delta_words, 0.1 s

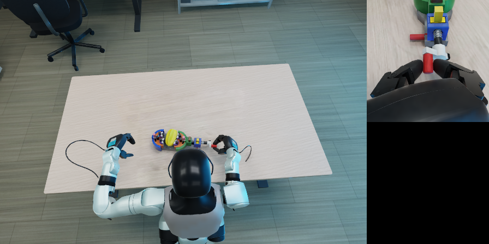R 144 1045 414, -74 67 9, 13 0 99, 14, tips -10 72 124, -9 93 122, -47 42 56. L -263 931 360, 50 87 -1, 2 0 100, 47, tips 13 52 127, 14 108 132, 46 40 54. Camera 1105, -2 88 47, 100 2 0

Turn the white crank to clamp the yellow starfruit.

R right 1 up 4 away 2 ccw 1 close 14t500500500i500500500m500500500 L open 6t500500500i500500500
